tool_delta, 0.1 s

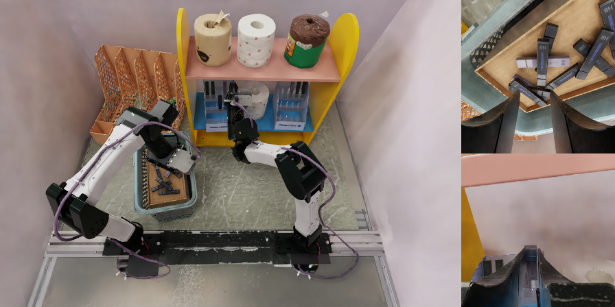R 28 632 654, -4 -47 88, 99 10 10, 12. L -195 738 409, 21 98 4, -45 13 -88, 35. Camera 951, 3 86 51, 100 -3 0

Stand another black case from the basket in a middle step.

R497501504500501500488 L496507521491500497501
